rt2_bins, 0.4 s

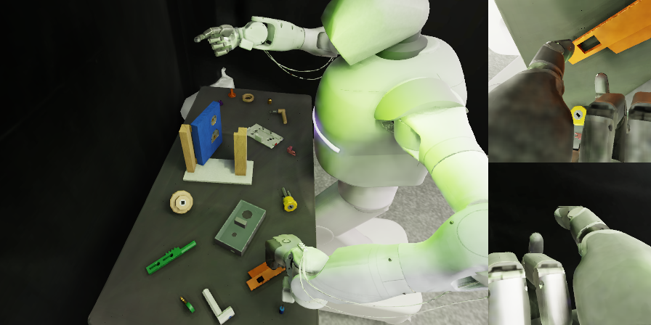R 562 -269 422, 50 83 23, -72 25 65, 28, tips -51 -72 199, -47 -106 197, -29 -73 101, -9 -76 96, 11 -84 87. L 265 356 47, 4 -8 -100, 59 -80 9, 42, tips -48 71 197, -48 122 197, -23 80 98, -2 81 92, 15 86 84. Camera 364 727 826, 4 -70 -72, -100 -5 0

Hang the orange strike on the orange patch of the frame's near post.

0 128 128 128 128 128 128 173 128 128 128 128 128 128 128 128 128 128 128 128 128 128 128 130 128 114 128 128 128 136 128 128 128 128 128 128 128 128 128 128 128 128 128 128 128
